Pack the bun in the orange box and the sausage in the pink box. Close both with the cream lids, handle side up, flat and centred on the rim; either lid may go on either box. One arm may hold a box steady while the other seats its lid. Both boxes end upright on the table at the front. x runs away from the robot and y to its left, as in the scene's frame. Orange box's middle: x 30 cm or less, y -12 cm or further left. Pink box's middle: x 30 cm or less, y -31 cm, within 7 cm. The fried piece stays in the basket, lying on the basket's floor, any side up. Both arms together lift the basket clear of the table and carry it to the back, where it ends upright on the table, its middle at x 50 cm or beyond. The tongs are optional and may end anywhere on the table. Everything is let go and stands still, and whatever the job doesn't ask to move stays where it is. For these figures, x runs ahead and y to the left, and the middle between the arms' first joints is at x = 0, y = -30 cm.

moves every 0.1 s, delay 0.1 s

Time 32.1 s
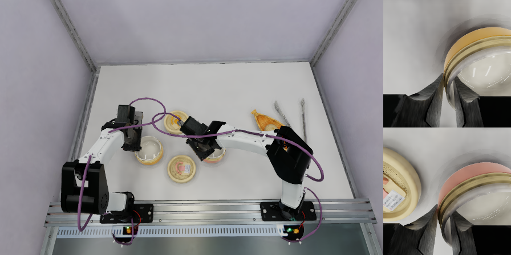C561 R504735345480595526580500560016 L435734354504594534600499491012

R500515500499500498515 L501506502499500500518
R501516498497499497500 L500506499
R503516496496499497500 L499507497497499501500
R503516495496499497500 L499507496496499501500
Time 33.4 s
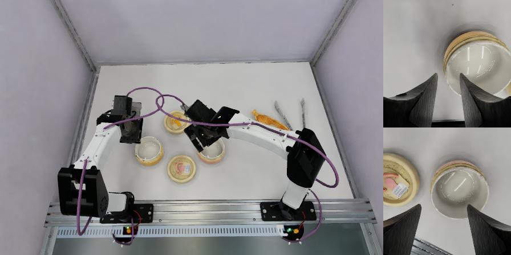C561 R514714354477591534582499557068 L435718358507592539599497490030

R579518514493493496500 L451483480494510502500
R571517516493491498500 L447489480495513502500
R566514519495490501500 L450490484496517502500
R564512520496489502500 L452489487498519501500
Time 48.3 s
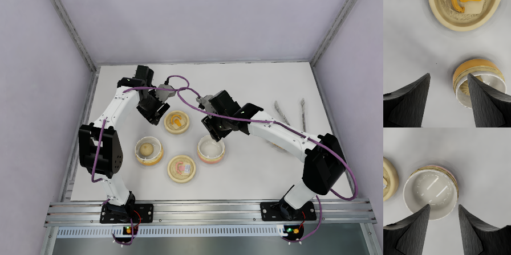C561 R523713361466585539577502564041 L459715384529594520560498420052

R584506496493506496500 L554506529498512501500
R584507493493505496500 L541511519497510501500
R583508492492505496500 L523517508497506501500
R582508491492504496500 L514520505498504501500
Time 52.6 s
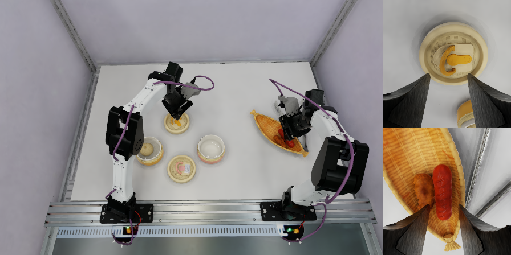C561 R595731365485593534592500540041 L476726393530594514552497414052

R498523502501497502490 L503521500
R498520501501498502490 L503521499
R497522497498498502493 L502516499
R496520495497498503500 L502510498
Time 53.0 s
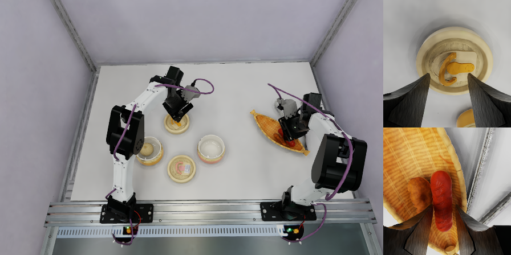C561 R596736366485592537591498541031 L476732393530594515552497415052

R497515495497498502479 L502505499500498500460
R497511494498498502479 L502503498500498500460
R497510494497498502481 L502503496499498501460
R497510493497498502483 L501503495499498501486
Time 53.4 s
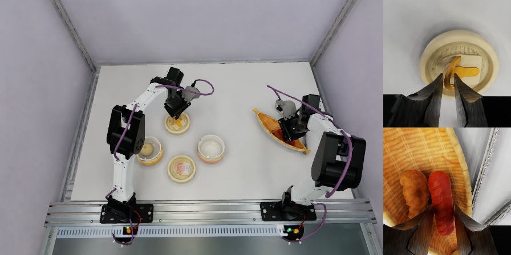C561 R596738366485592537591498541028 L477733394530594516552498415010

R497510493497498502483 L501503495499498501492
R497510494497498502483 L501503495499498501492
R497510493497498502490 L501503495499498501492
R497496493497498502490 L501495494
R497481494497498502490 L501486494
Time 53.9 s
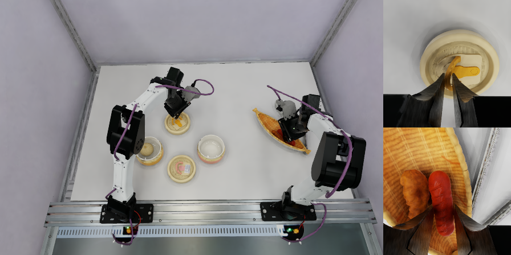C561 R596738367485592537591498541028 L477733394530594516553498415009

R496455493497498502490 L500470495
R496430494498498502490 L500453495
R476424492497497500490 L498437494
R455433485494496499490 L496430491
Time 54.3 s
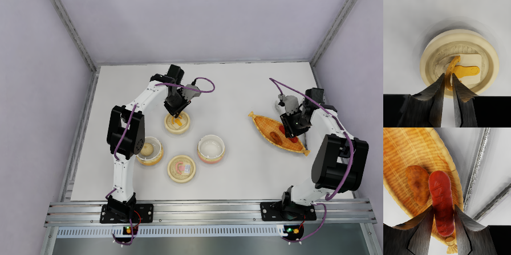C561 R596723369485591538591497541028 L477725395530594516553498415009

R430463473488495498490 L483443472
R419486466483497497490 L471453458
R421497466483501495490 L461466446
R425496471485503494490 L457472444
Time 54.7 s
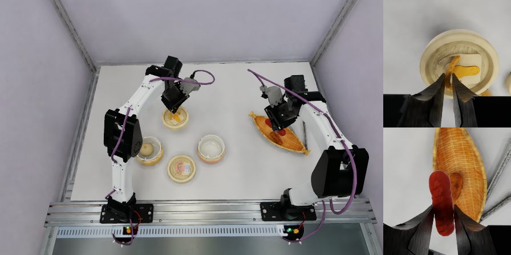C561 R570714363483594528585499553028 L473714386528595514553496415009

R427496478487505493490 L455480448
R428498480487505492490 L458485452
R428499480487505491490 L461489454503501498492
R428498479487505491490 L463490455503502497492
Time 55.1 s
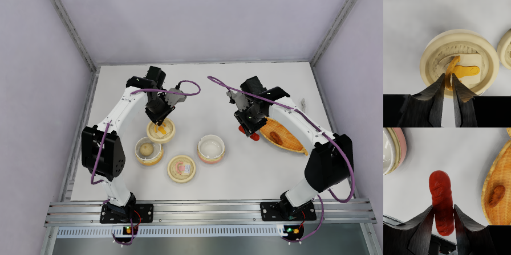C561 R544713359487598518582501557027 L458711369526596513556496417009

R430497479488504491490 L468491461504502497492
R433497479488504490490 L473493464503503497492
R451503481490504491490 L482500473503503497492
R468509483491504491490 L489506480501503497492
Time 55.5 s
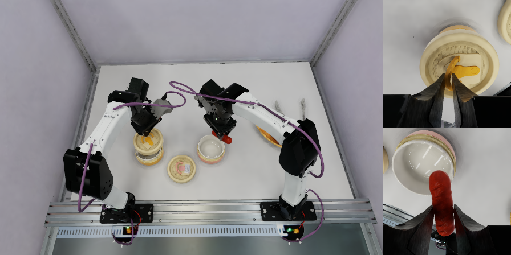C561 R520713356490599510580502559027 L449710360526595515556498417009

R491517485493505491490 L495511487501503497492
R501520490495504493490 L499513494502503496492
R506514495497504495490 L501507498503502496492
R506510495498502495490 L502500500504501496492
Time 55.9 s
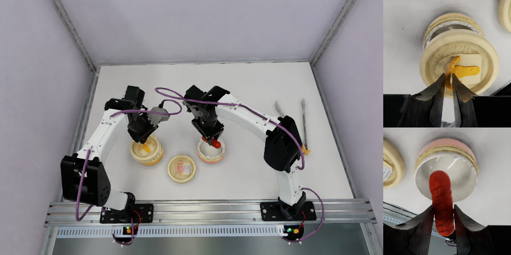C561 R513718353495600505582502557027 L446716355526596512555496416009

R506506496498501496490 L503494502504501496492
R505505497499501496490 L503493501503501496492
R505505496499501496490 L502494499502501497492
R506505496499501496490 L502494498502501497492
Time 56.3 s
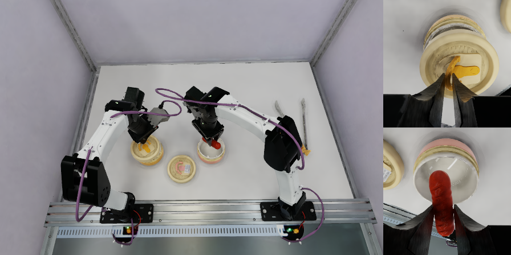C561 R513718353495600505582502557027 L446716356527595514554497416009

R506505496498501496490 L502494498502501497492
R506505496498501496490 L502494498502501497492
R506504496498501496490 L502494498502501497492
R506504495498501496490 L502494498502501497492
R506504495498501496490 L502494498502501497492
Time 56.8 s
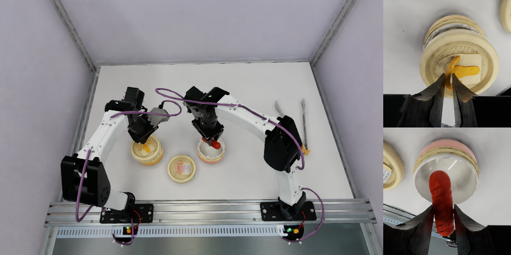C561 R513718353495600505582502557027 L447715356527595515554497416009

R506504496498501496490 L501496498
R506504496498500496490
R506504496498500496490 L500501498
R506504496498500496490 L500502498
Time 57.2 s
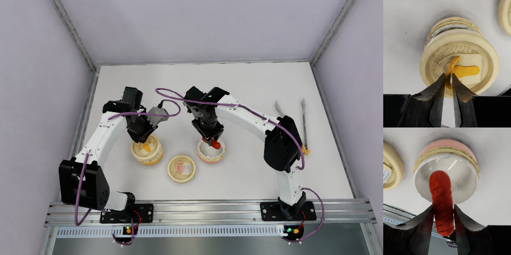C561 R513718353495600505582502556027 L447714356529594516553498415009

R506504496498500496490 L500502498
R506504496498500496490 L500502498
R506504496498500496490 L500502498
R506504496498500496490 L500502499
R505502496499500496490
R504501496
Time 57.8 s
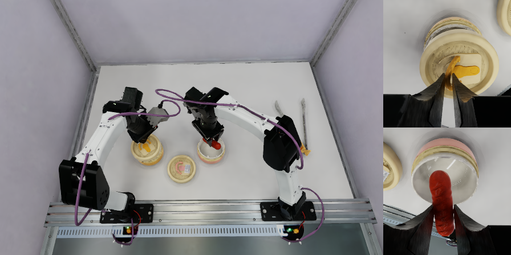C561 R514719352497600504583500556027 L447714355529594516553498415009

R502500497
R501499498
hold
hold
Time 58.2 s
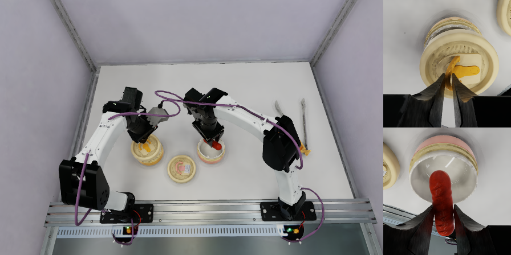C561 R515719352499600504582499557027 L447714355530594516553498415009

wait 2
L501501502
L502502504
L503502507
L503503509
L503501509
L503498509
L503496509
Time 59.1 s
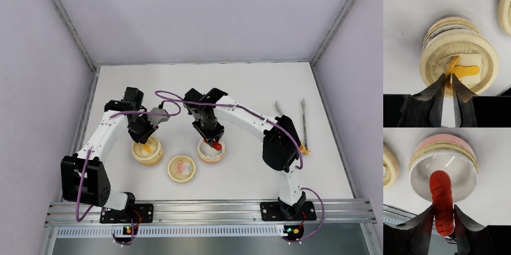C561 R515719352499600504583499556027 L447716356529595513553496416009

L503495508
L503495508
L503495508
L503495508
L503495508
L502495508
L502496506
L501498503
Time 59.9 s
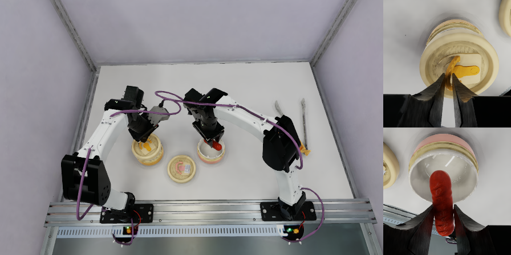C561 R515719352499600503583499556027 L447716357529594515553497416009

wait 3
R499506502 L500503501
R498513504 L500507500
R498521504 L500511500
R496527506 L500515498
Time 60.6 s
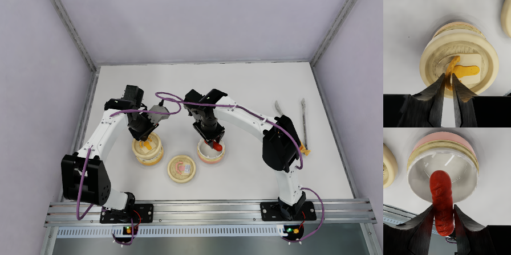C561 R516721351500600502583498556027 L448715359530594517553499415009

R495531507 L500519496
R494532508502500503490 L499521494497499500492
R492530509505500505490 L499521495
R492528509507500507490 L499521495
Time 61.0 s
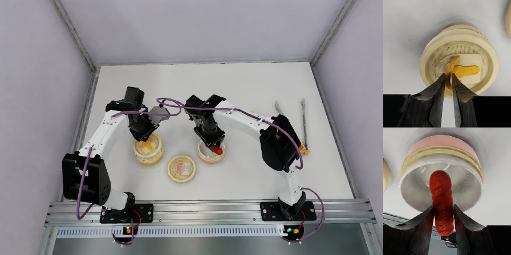C561 R516728350501600502583498556027 L448718359530594517553499415009

R492523510514500511490 L500521495
R492516509519500515490 L500520496
R492516510524500517490 L500519496
R491517510524501517490 L499519496
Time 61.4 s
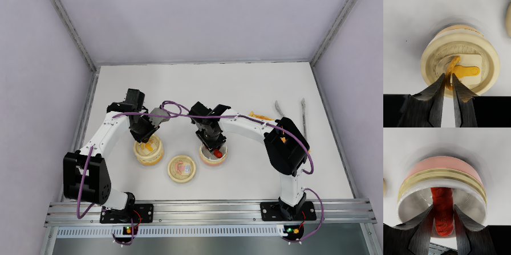C561 R517734350489598516582500557027 L448721358530594516554497416009

R490519511523501516490 L499514498
R490522511520501515490 L499508499
R490522510513501510490 L499507499
R490522510508502506490 L499507499
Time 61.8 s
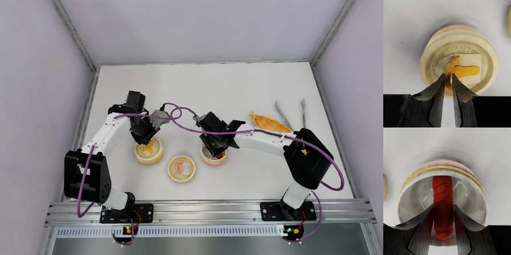C561 R516734351475590536582500558028 L448723358530594515554497416009

R491522510503502503490 L499507499
R494522507 L499507499
R497519504498501499516 L499507499500499501522
R499516502497501497517 L499507499500499501522
